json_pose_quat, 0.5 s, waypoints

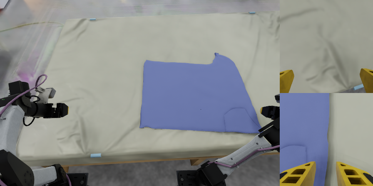R 316 -704 51, 62 28 -73, 3 -94 -33, 28. L 282 344 166, 39 -26 -88, -11 -97 24, 94. Camera -96 -43 871, 55 0 -83, -2 -100 -1
{"right": {"position": [0.316, -0.704, 0.051], "rotation": [0.164, -0.929, 0.043, -0.329], "gripper": 0.028}, "left": {"position": [0.282, 0.344, 0.166], "rotation": [0.128, 0.970, -0.027, 0.206], "gripper": 0.094}}

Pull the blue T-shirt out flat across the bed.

{"right": {"position": [0.281, -0.675, 0.142], "rotation": [-0.026, -0.952, 0.024, -0.305], "gripper": 0.094}, "left": {"rotation": [0.129, 0.970, -0.027, 0.207]}}
